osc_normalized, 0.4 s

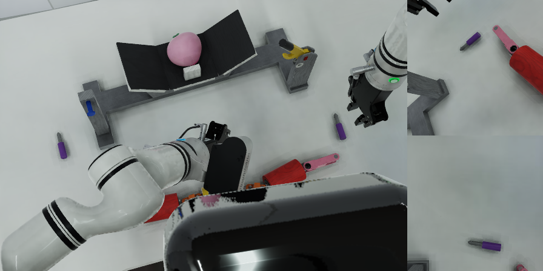R 299 -269 132, 0 0 -100, -100 -9 0, 22. L 311 -43 92, 33 -50 -80, -75 38 -55, 11. Camera 16 71 922, 36 -9 -93, -24 -97 0

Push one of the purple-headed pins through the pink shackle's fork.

[-0.001, -0.001, -0.002, 0.000, 0.000, 0.000, 0.17, -0.092, -0.227, 0.027, -0.314, 0.223, 0.209, 1.00]
